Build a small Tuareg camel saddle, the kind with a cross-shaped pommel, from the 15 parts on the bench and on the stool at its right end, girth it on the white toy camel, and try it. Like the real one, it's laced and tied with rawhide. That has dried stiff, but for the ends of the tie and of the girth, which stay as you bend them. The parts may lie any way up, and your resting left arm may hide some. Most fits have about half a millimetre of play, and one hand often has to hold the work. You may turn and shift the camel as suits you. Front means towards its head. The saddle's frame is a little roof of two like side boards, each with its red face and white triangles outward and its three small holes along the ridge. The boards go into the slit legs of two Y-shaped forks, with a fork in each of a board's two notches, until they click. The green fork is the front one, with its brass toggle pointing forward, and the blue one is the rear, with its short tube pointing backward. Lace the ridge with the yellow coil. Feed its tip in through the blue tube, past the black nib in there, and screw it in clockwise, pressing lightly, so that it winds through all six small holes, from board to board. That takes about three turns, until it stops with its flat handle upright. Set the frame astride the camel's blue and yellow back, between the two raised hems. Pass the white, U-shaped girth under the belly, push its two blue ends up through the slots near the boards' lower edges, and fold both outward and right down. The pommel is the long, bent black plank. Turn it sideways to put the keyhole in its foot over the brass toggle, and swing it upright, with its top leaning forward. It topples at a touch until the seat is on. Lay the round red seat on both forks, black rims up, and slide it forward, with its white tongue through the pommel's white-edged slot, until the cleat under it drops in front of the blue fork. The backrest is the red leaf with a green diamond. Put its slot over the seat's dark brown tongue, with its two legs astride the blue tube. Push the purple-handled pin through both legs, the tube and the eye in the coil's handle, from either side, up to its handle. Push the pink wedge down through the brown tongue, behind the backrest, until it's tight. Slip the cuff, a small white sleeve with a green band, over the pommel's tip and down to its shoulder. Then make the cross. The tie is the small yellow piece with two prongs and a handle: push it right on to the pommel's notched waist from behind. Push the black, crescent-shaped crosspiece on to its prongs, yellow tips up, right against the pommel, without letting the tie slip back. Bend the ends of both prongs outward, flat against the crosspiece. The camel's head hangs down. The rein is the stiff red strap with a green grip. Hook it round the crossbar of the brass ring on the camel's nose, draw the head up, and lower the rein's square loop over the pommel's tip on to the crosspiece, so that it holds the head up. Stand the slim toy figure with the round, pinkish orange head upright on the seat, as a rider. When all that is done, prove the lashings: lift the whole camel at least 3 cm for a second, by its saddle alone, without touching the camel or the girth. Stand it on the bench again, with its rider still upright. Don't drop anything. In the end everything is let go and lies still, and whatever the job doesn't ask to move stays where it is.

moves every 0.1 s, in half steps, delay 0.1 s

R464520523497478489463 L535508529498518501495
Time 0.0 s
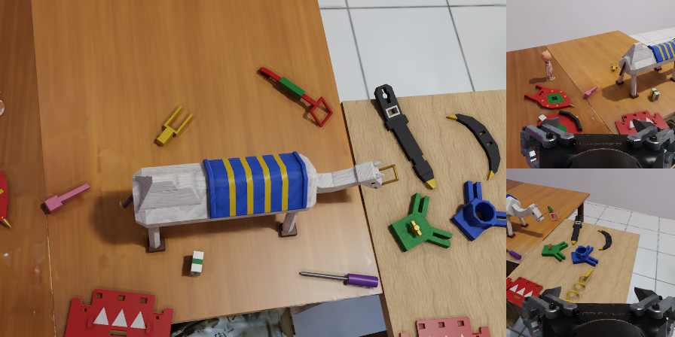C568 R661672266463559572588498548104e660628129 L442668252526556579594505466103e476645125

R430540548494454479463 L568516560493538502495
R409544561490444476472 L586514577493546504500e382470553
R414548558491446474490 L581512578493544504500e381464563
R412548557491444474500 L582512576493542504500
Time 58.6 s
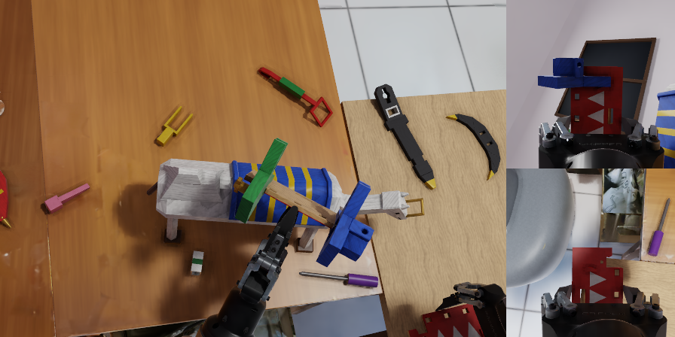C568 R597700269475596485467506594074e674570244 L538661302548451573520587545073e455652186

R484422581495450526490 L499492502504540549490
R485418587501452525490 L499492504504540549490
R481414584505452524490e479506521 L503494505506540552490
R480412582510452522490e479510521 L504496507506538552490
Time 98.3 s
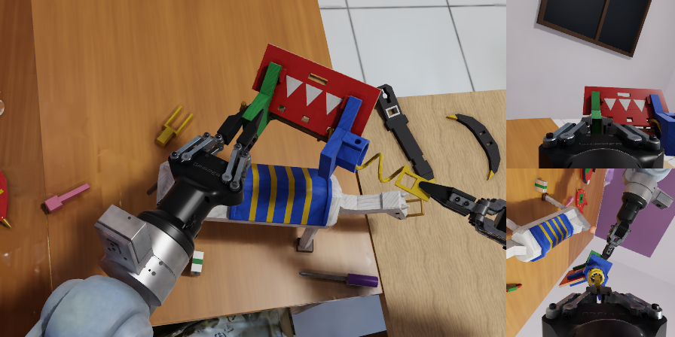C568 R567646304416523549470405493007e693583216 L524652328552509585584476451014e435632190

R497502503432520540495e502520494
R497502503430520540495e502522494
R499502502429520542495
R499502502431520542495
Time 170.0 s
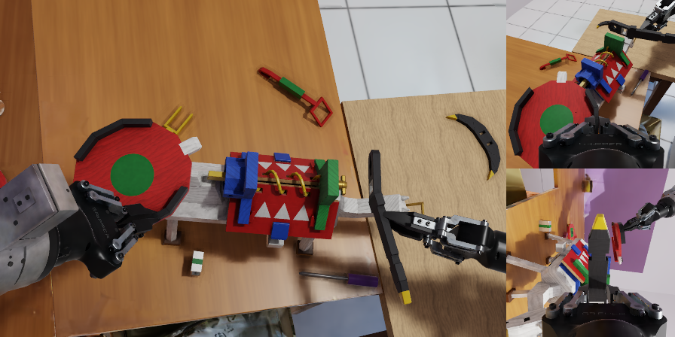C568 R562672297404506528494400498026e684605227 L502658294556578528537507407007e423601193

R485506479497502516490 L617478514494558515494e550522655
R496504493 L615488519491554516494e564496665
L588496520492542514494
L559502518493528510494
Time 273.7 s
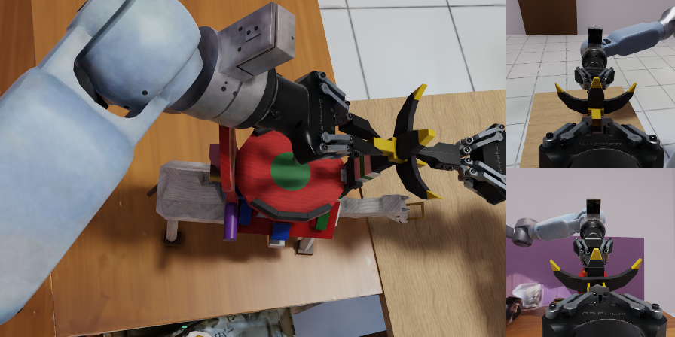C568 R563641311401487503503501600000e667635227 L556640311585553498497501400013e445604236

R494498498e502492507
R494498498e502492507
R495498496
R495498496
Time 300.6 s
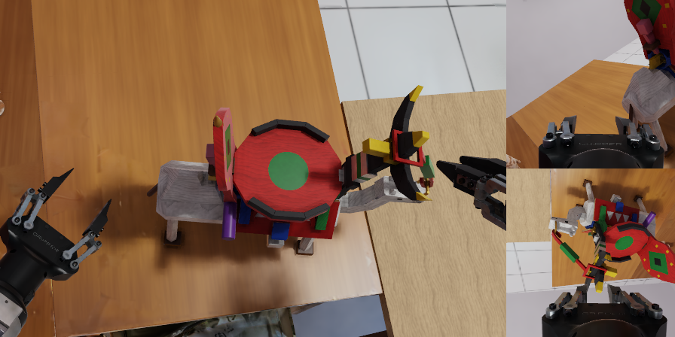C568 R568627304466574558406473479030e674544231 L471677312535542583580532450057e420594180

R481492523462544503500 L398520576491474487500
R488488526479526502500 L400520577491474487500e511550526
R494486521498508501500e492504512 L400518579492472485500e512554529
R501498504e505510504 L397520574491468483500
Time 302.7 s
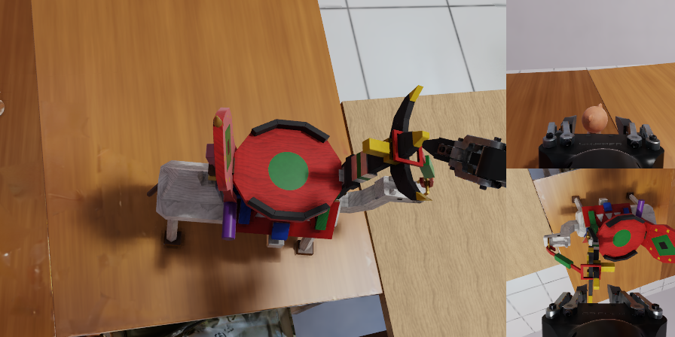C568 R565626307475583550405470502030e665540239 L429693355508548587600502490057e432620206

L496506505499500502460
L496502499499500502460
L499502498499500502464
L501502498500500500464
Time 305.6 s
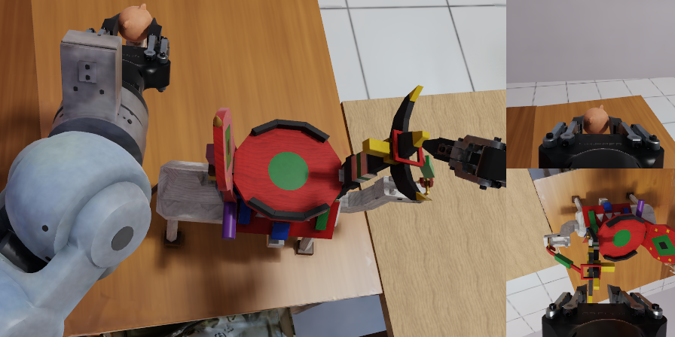C568 R565626307475583550405470502030e665540239 L494637345505550587600501494036e433614213

L612438468505504497490e520482552
L608442465504506499490
L614450461504510499490
L606470444502516501490
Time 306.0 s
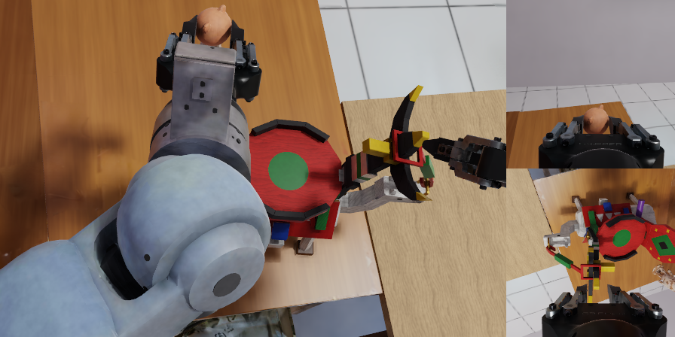C568 R565626307475583550405470502030e665540239 L515626338508547588600500491036e436613221

L598488429501522502490e499476512
L583514416501530504490e474466482
L571530408498536506490
L546538422496530505490
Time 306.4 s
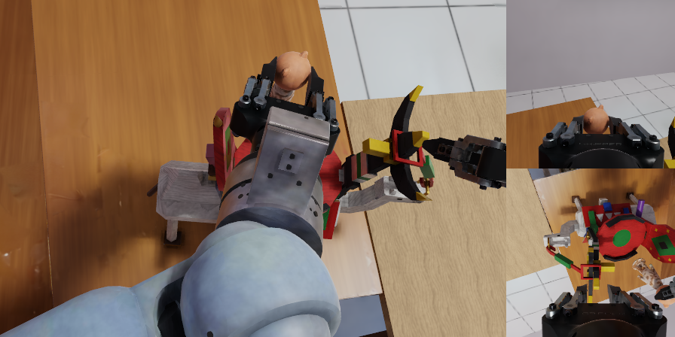C568 R565626307475583550405470502030e665540239 L533628323525548584596502471036e436610221

L533534437497524503490
L514520467499512502490e482480478
L504510487e490482493
L498498499
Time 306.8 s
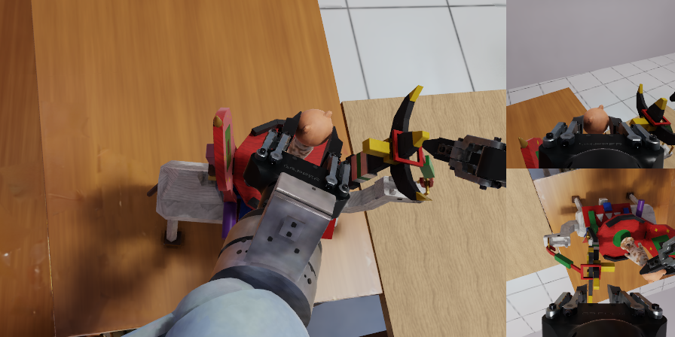C568 R565626307475583550405470502030e665540239 L537632315532549581592503461036e432608216

hold
hold
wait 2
L500504500
L500508500
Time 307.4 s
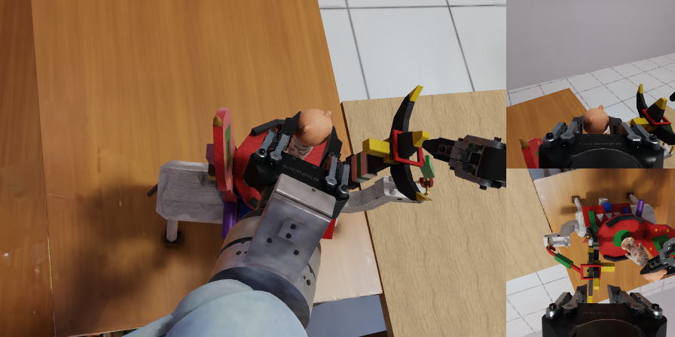C568 R565626307475583550405470502030e665540239 L537632315532549581592503461036e431607216

L500514500
L500512500e496482501
L498512499e493478502
L498508501
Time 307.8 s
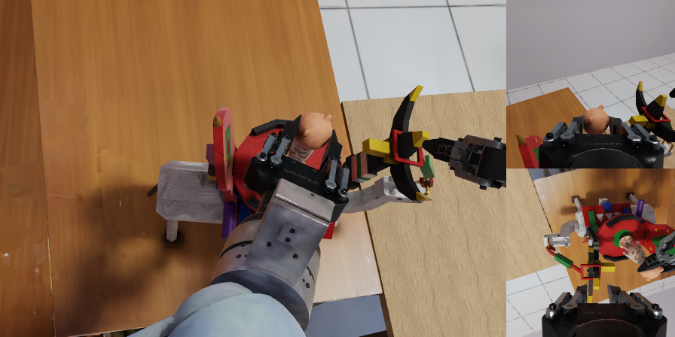C568 R565626307475583550405470502030e665540239 L537634314533549581592503461036e431606216

L498512501
L498508501
L498512499
L498514499e496488499
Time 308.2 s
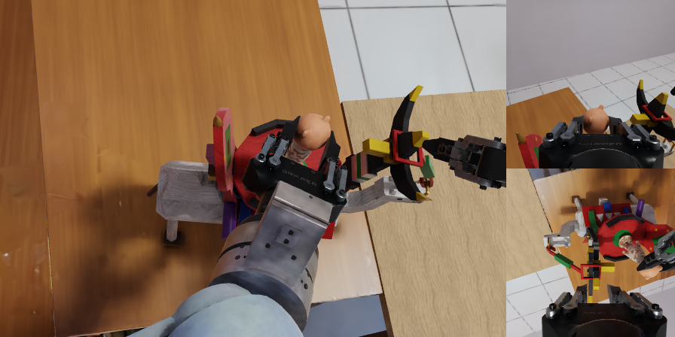C568 R565626307475583550405470502030e665540239 L537635315533549581592503461036e431605216

L498516499e496486501
L498508501
L498508501
L498508501
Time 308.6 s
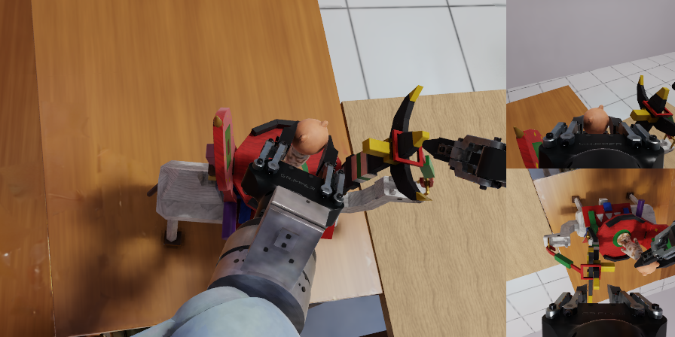C568 R565626307475583550405470502030e665540239 L537637314533549581592503461036e430603216

L498512501
L498514501
L498514501
L498512499e498490501
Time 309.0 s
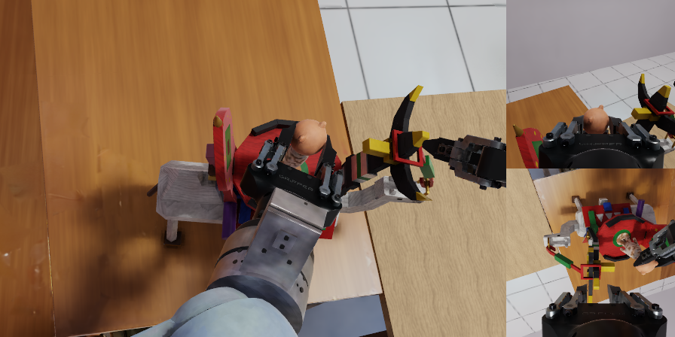C568 R565626307475583550405470502030e665540239 L537638315533548581592503461036e430603216

L498510499e498490501
L500500500500500500490
hold
hold
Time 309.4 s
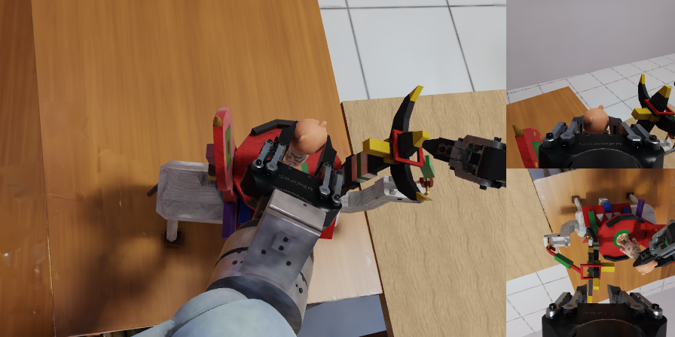C568 R565626307475583550405470502030e665540239 L537638315533548581592503461036e430602216

hold
L500502500500500500526
L500502500500500500526
L500502500500500500523
L500500500500500500507
hold
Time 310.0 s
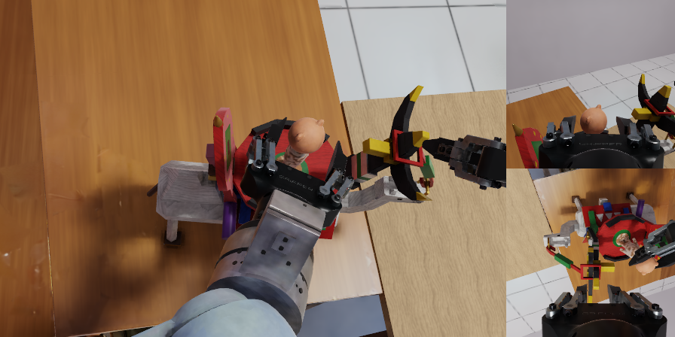C568 R565626307475583550405470502030e665540239 L537638315533548582592503461060e430602216

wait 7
L490486476
L481470453
L475458443507500498500
L475454445514500494500
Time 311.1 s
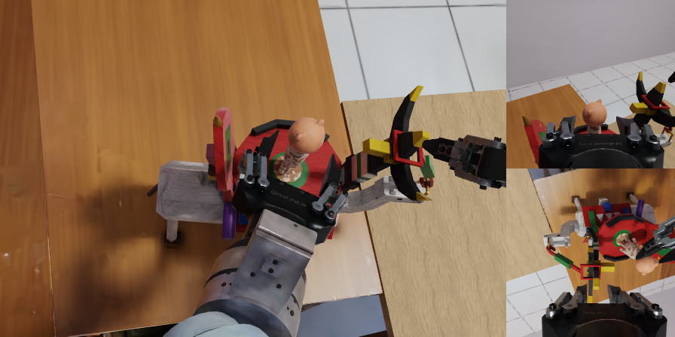C568 R565626307475583550405470502030e665540239 L534635309532547582592503462060e427600210

L470482460530494482500
L464506475546488472500
L447566453536478471469
L432586440527470471469
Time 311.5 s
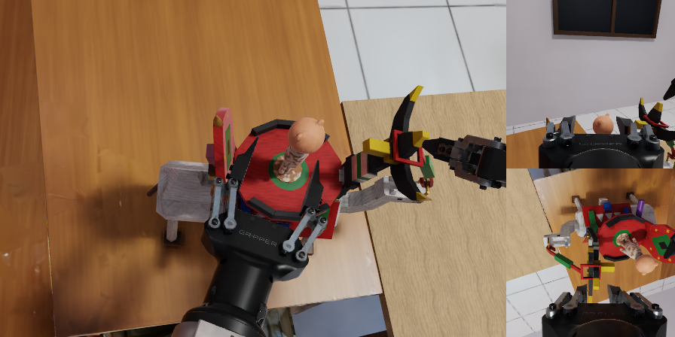C568 R565626307475583550405470502030e665540239 L525629302529512595596498471052e423602196

L442598456515468477478
L458600479507470483494
L475578499504474487500
L481570507500478492500e535578508
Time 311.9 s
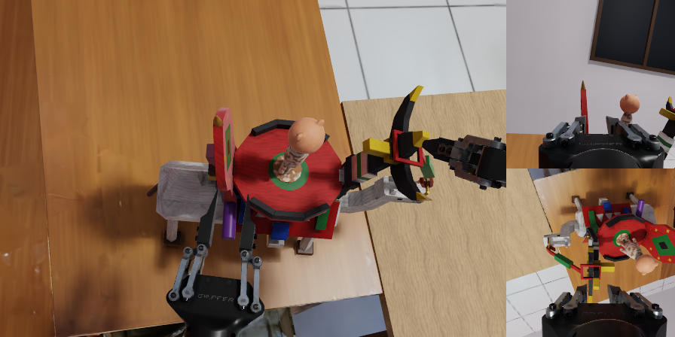C568 R565626307475583550405470502030e665540239 L515645297508500600599486492030e426613195

L492538506501490496500e522548496
L493516502
hold
hold
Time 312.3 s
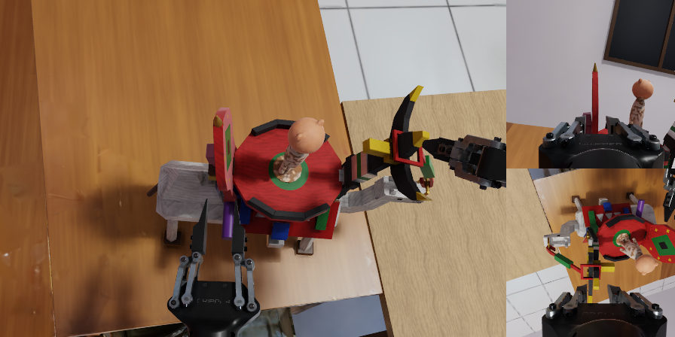C568 R565626307475583550405470502030e665540240 L514650298504499600599485496030e430621196

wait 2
R496512507 L501500519
R492526514 L501500540
R491532516 L500496548
R494528515 L500494542502498499500
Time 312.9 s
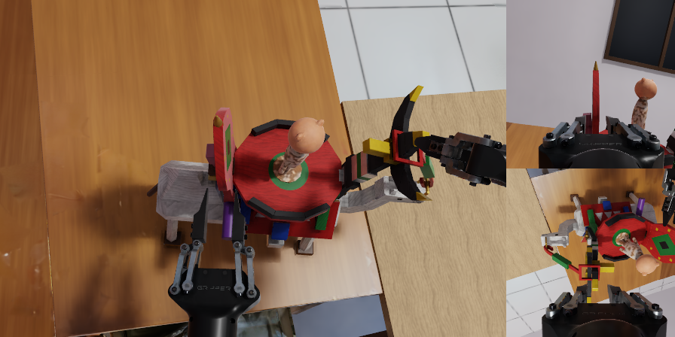C568 R564630309475583550405470502030e663541241 L514650303504500600599485496030e431622198

R496522513 L501496534e511518505
R498514508 L501498519e507514498
R498512506e500512508 L498502514
R498512508e500514508 L502504515
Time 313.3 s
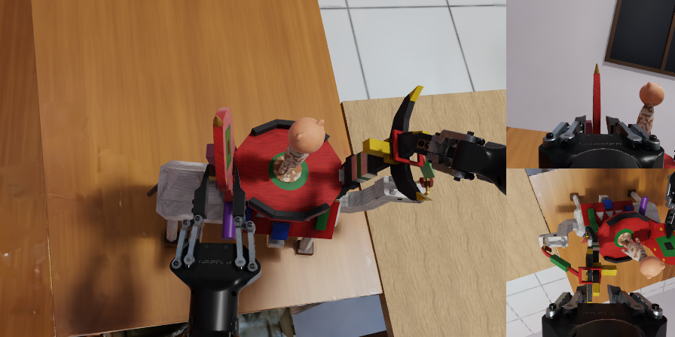C568 R563632311475583550404470502030e662542244 L514650308504499600599484496030e432623199

R496512505 L501500517
R496508505 L500498515
R494506505 L500498515
R496508505 L502498513
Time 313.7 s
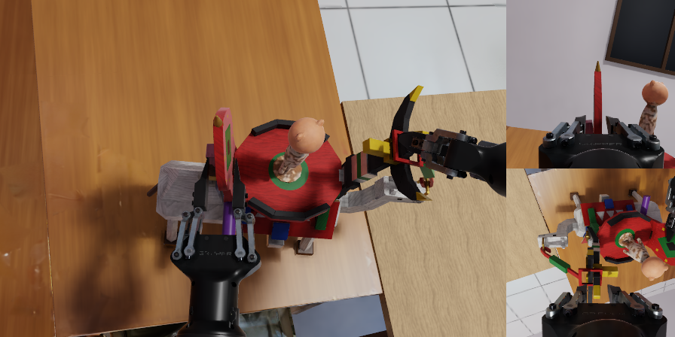C568 R563634312475583550405470502030e661544245 L514650310504499600599484496030e433624200

R498508506 L502496513
R499508504 L503498511e505510497
R499506502499500502470 L500498508501500498470e504510495
R500504500499500502470 L499502502499500498470
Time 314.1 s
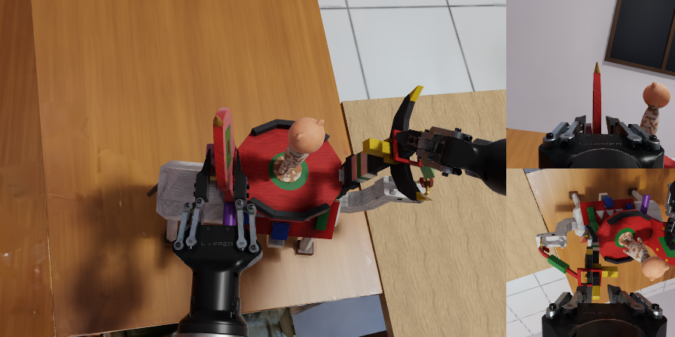C568 R562635313475583550405470502020e661544246 L514649312504498600599484496020e433625201

R502504501500502500481 L500502500500500500480
R500502500500500500491 L500500500500500500491
R500502500500500500491 L500500500500500500490
R500502500500500500491 L500500500500500500490
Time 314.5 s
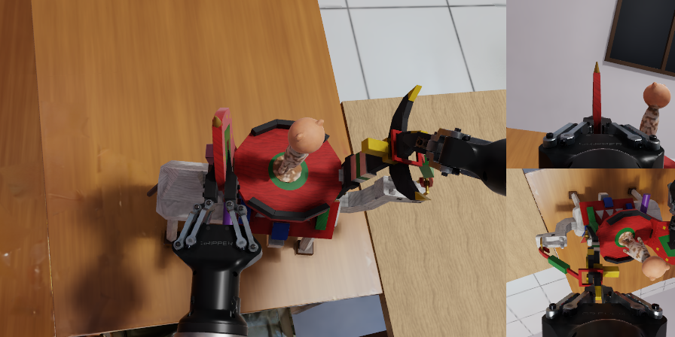C568 R562635313475583550405470502010e661544246 L514650312504499600599483496010e433625200

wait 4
R501496498 L500496500
R501492496 L500492500
R501482498 L500484500
R500476500 L500476500
R499466502 L499466502
R498456506 L496454505
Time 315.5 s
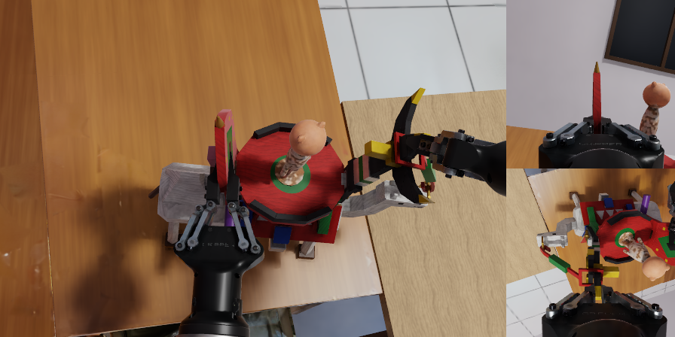C568 R563634311476584549404471503010e661543245 L515648311504501600599484496010e432624200

R496450507 L494446507
R496450507 L494446507
R498452508e509502492 L494450505
R498456506e510504495 L494454505
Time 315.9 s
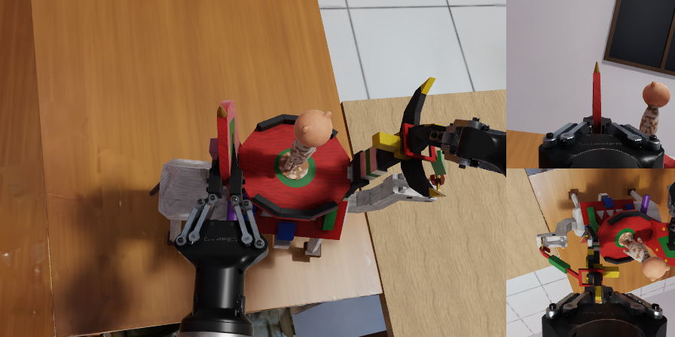C568 R563627311476584549404471503010e662542243 L515642312505501600599483496010e431622200

R496466505 L494462505
R496472505 L494468505
R498478506 L496474505
R498482508 L496478505e501506496
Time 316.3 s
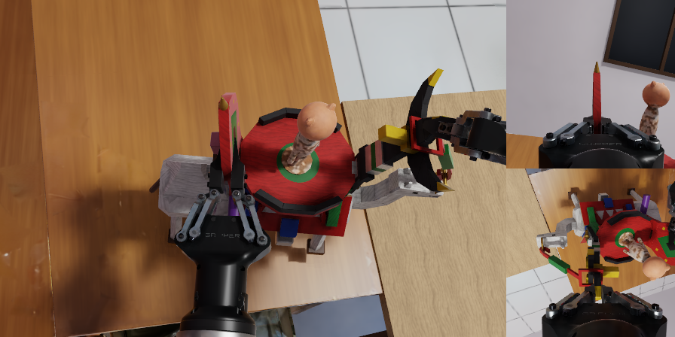C568 R563624311475583549405470503010e663542243 L515638312504501600599484496010e431621200

R498486506 L496482505
R498486506 L497484503
R499486504 L497484503
R499486504 L497484503
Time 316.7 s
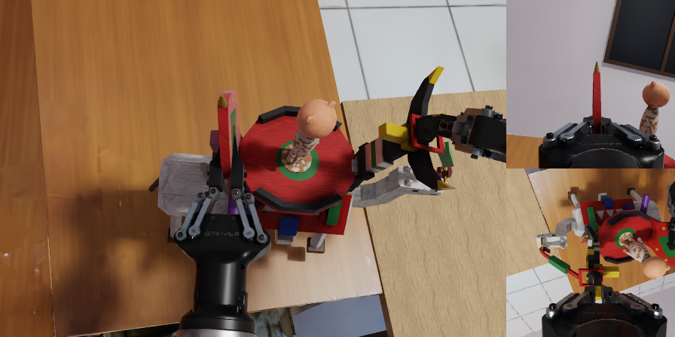C568 R563623312475583550405470503010e663542243 L515638312504500600599484496010e431621200

R499490504 L497486503
R498494501 L498490501
R499496502 L498494501
L499496502
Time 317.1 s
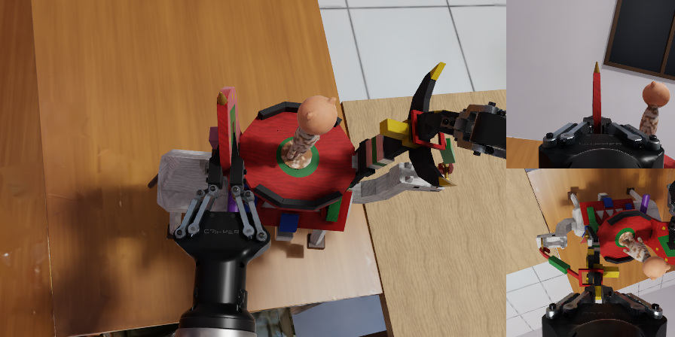C568 R562622312475583550405470502010e663542243 L514637312504499600599483496010e431621200

hold
hold
hold
hold
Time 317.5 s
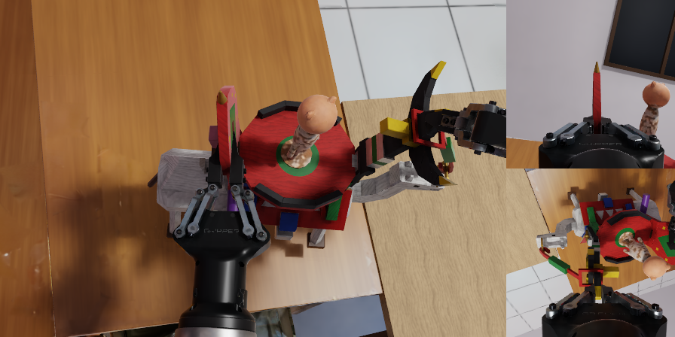C568 R562622312475583550405470502010e663542242 L514636312504499600599483496010e431621200

hold
hold
hold
hold
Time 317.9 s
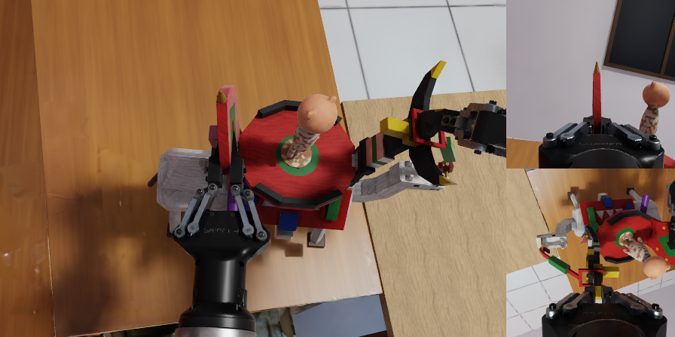C568 R562622312475583550405470502010e663542242 L514636312504499600599484496010e431621200

hold
hold
hold
R500506500 L500504500
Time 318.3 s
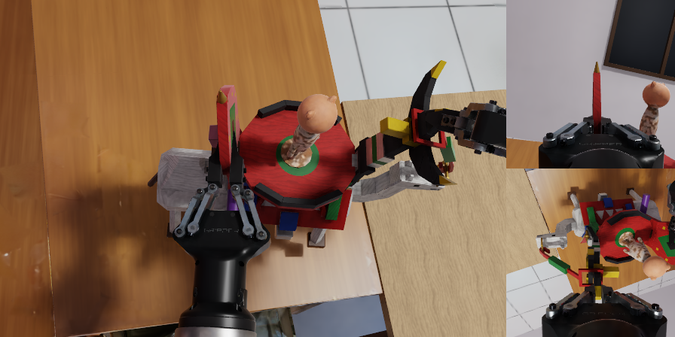C568 R562622312475583550405470502010e663542243 L514636313504499600599484496010e431622200

R500510500 L500510500
R501522498 L501520498
R501532496 L501532496
R501538496 L503540497
R501540496 L503540497
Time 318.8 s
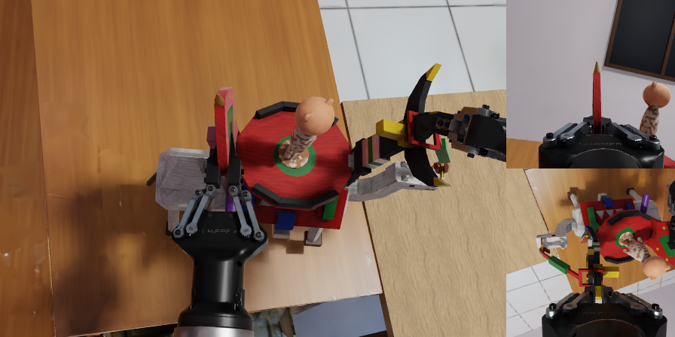C568 R562625313475582551405469502010e663543244 L514640313504498600599484496010e432623200

R501538496 L501538496
R500534494 L502536494
R499524496e501518511 L501526496
R501520496e502518509 L501522496
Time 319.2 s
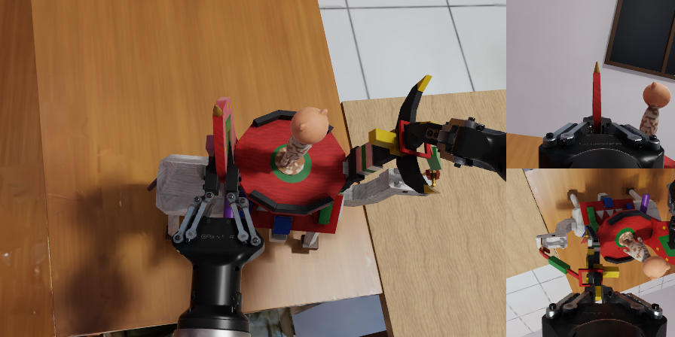C568 R562630313475582551405469502010e663545245 L514645313504498600599484496010e432624199

R501518496 L501518496
R501518496 L501520496
R501514496 L503516497
R501514496 L503516497
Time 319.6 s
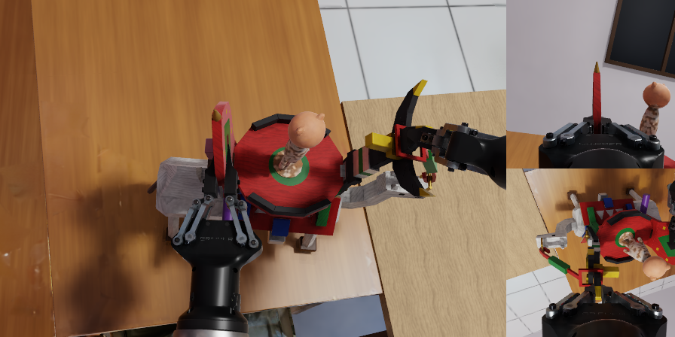C568 R562633313475582551405469502010e663547246 L514647313504498600599484496010e433625199

R499516496 L501516496
R499514496 L502514494
R499512496 L502514494
R499514496 L501516496
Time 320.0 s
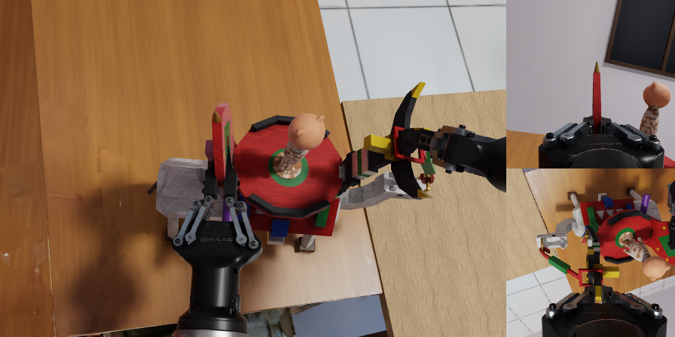C568 R562634313475582551405469502010e663547246 L514648313504498600599484496010e433626199

R499512496 L501516496
R500510494 L502512494e502508492
R500508494 L502510494e502508492
R499506496 L501510496
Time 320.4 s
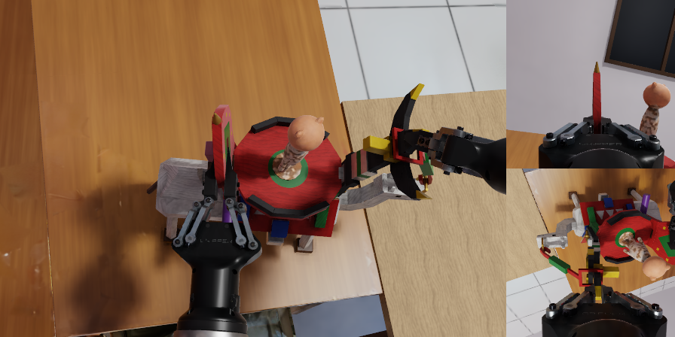C568 R562635313475582551405469502010e663548247 L514649313504498600599484496010e433626199

R501506496 L501508496
R501506496 L501508496
R501506496 L501506496
R501506498 L501506498
R501504498 L502506499
L501504498
L501504498
L501504498
L501504498
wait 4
R501502498498500499523 L500502500498500499522
R501502498498500499523 L500502500498500499522
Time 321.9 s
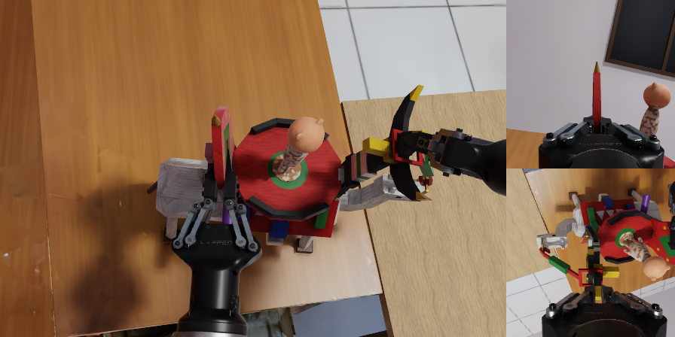C568 R562635312475583550405470502012e663548247 L514650312504499600599483496012e434627198

R499500502500500500519 L500498500502500501519
R499498502502500501506 L499494502502500501506
hold
hold
